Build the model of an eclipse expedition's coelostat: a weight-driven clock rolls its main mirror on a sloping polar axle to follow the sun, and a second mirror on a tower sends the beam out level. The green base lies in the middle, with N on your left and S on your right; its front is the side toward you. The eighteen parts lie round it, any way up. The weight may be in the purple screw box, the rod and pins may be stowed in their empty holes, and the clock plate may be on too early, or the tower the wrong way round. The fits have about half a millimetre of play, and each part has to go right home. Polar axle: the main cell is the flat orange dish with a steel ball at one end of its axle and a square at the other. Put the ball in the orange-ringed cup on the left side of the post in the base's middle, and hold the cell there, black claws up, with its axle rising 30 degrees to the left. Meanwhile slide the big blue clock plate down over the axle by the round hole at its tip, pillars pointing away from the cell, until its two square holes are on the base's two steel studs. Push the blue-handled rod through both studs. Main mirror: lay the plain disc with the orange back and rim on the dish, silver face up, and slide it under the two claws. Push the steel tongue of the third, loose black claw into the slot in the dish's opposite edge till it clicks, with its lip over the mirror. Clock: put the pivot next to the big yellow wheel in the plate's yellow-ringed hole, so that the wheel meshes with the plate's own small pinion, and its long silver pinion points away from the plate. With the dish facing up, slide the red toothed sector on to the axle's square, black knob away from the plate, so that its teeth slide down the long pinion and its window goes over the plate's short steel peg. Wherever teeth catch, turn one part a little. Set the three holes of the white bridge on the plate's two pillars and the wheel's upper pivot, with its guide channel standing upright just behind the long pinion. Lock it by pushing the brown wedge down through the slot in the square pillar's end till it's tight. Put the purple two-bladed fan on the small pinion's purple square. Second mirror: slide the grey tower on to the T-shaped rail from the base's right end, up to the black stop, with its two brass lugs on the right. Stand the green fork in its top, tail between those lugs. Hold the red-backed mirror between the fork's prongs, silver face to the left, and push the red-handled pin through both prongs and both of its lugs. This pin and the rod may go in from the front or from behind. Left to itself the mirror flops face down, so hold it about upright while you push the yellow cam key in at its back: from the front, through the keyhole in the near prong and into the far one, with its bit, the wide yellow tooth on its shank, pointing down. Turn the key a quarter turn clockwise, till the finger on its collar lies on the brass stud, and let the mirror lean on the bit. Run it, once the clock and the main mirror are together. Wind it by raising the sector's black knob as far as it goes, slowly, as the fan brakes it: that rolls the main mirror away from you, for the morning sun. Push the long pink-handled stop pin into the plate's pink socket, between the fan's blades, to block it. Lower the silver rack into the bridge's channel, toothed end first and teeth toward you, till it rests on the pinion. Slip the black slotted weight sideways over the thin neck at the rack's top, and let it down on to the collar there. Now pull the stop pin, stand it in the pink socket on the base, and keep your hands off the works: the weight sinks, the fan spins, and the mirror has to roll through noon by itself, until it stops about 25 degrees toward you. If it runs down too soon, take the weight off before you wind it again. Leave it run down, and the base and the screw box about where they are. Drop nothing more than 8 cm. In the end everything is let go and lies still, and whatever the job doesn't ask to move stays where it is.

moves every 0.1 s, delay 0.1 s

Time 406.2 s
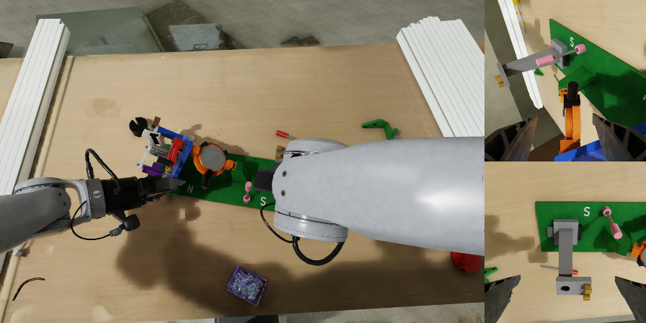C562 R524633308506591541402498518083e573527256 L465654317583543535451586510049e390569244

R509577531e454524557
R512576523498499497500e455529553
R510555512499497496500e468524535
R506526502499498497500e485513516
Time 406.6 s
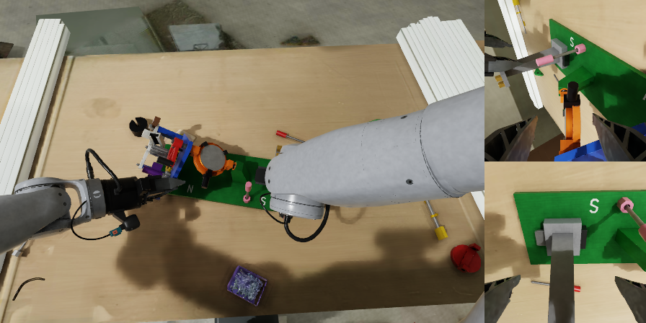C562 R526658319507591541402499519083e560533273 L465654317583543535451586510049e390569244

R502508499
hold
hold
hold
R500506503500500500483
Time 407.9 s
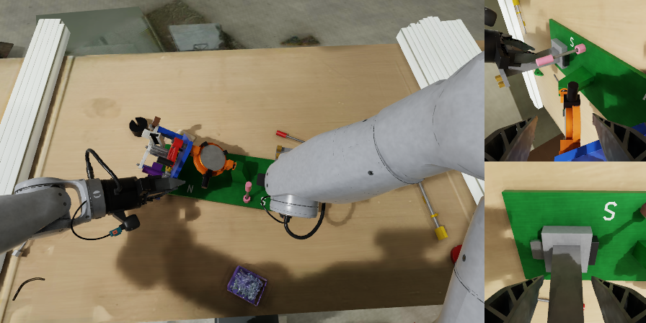C562 R528670323507591541402500517041e555541282 L465654317583543535451586510049e390569244

R500508503
R501508503
R501507502
R501506502
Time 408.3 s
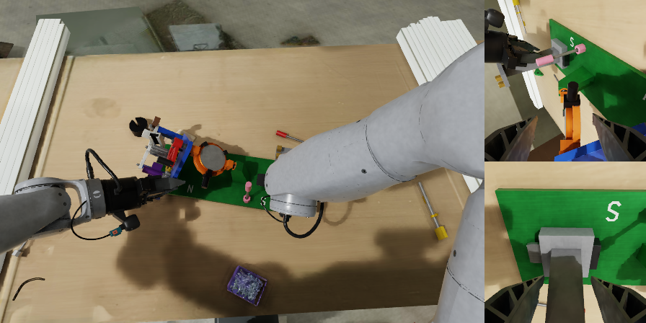C562 R528673324507591541402500517041e554544284 L465654317583543535451586510049e390569244

R500505502
R500505502
R500505502
R501505501
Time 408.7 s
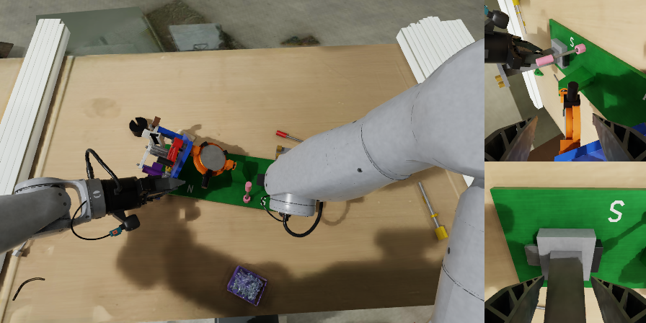C562 R528675325507591541402500517041e553545286 L465654317583543535451586510049e390569244

R501504501
R500503501
R500503502
R500503502
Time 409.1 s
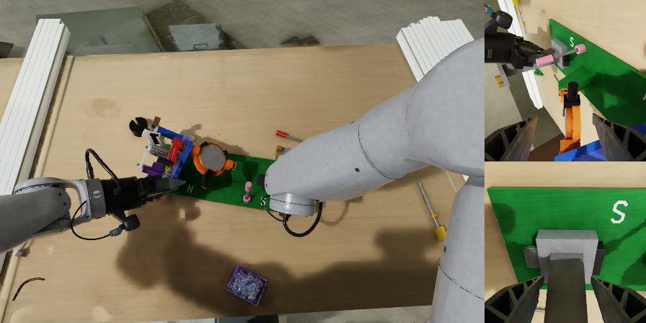C562 R528676325507591541402500517041e553546286 L465654317583543535451586510049e390569244

R500503501
R500503501
R501504501
R501504502
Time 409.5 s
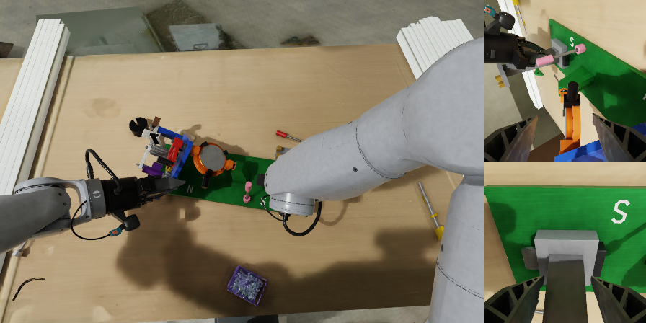C562 R528677326507591541402500517041e553547287 L465654317583543535451586510049e390569244

R500504501
R500503501
R500503501
R500502501
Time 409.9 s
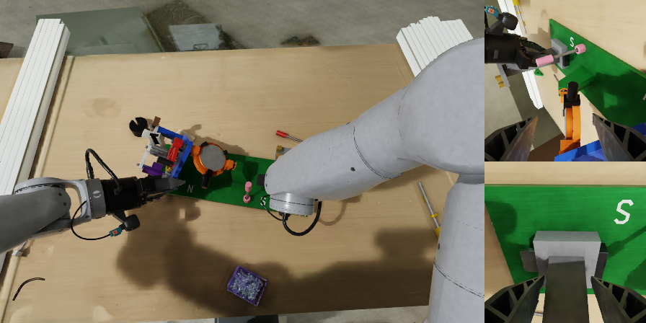C562 R528678326507591541402500517041e553548288 L465654317583543535451586510049e390569244

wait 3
R501500500
R503500500
R504500499
R504500499
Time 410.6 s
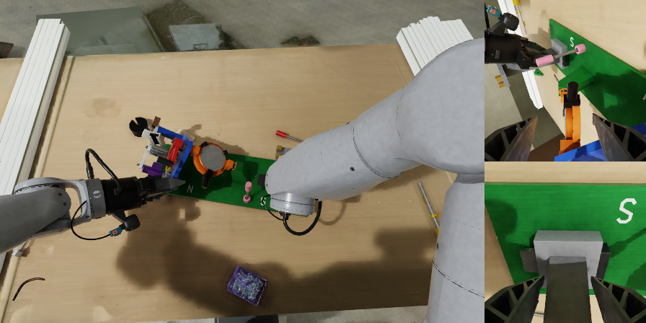C562 R529679326507591541401500517041e553549288 L465654317583543535451586510049e390569244

R504499499
R504499499
R504499499
R504499499
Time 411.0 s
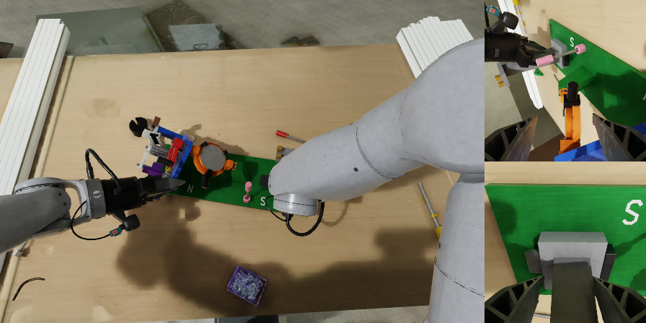C562 R530679326507591541401500517041e553549288 L465654317583543535451586510049e390569244

R505499499
R505499499
R505500499
R504500499
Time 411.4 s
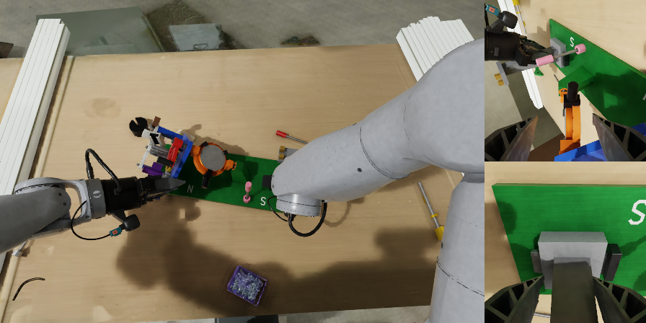C562 R531679326507591541401500517041e554548288 L465654317583543535451586510049e390569244

R504499499
R505499499
R505499499
R505499499
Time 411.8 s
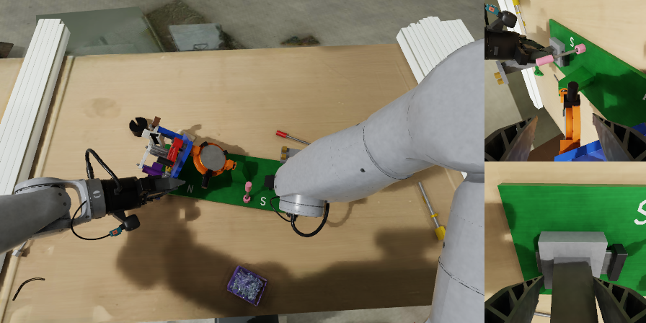C562 R533679326507591541401500517041e555548287 L465654317583543535451586510049e390569244

R504499499
R504500499
R504500499
R505500499
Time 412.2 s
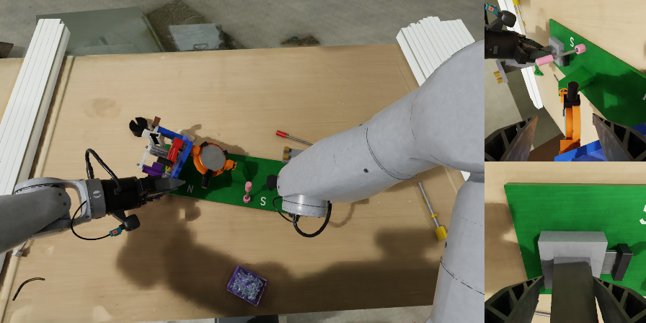C562 R534679326507591541401500517041e555548287 L465654317583543535451586510049e390569244

R505499499
R505499499
R504499499
R504499499
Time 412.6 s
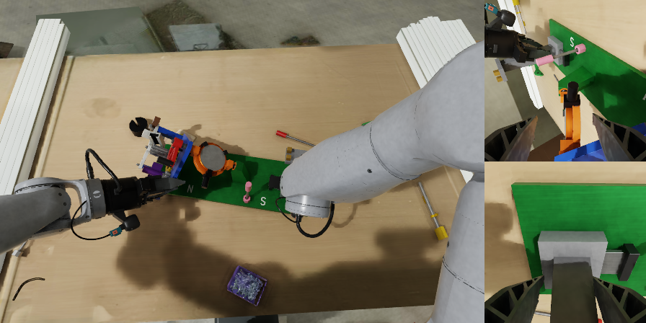C562 R535679325507591541401500517041e556548287 L465654317583543535451586510049e390569244

R504499498
R505499498
R505500499
R505500499
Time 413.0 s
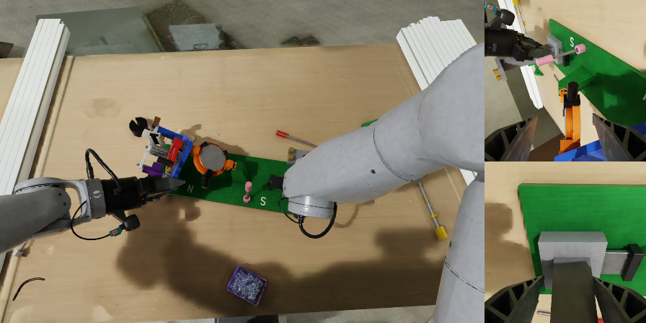C562 R537679325507591541401500517041e557547287 L465654317583543535451586510049e390569244

R504500499
R504499499
R505499499
R505499499
